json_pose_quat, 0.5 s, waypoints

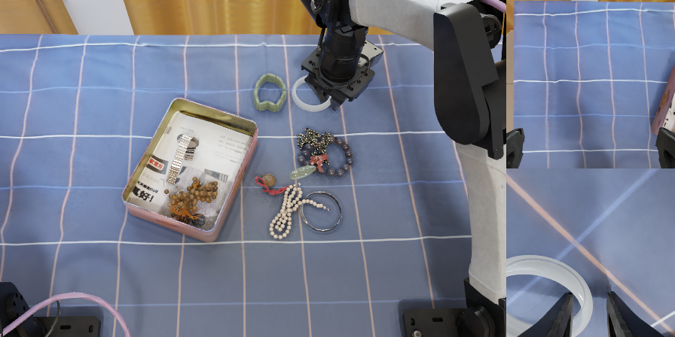R 397 -144 17, -1 -1 -100, -68 -74 1, 23. L 277 357 305, 48 0 -88, -1 -100 0, 90. Camera -87 1 718, 45 -1 -89, -2 -100 0
{"right": {"position": [0.397, -0.144, 0.017], "rotation": [0.005, 0.932, -0.362, -0.001], "gripper": 0.023}, "left": {"position": [0.277, 0.357, 0.305], "rotation": [0.000, 0.969, -0.004, 0.246], "gripper": 0.090}}

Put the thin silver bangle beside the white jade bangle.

{"right": {"position": [0.378, -0.143, 0.070], "rotation": [0.007, 0.932, -0.363, -0.003], "gripper": 0.024}}
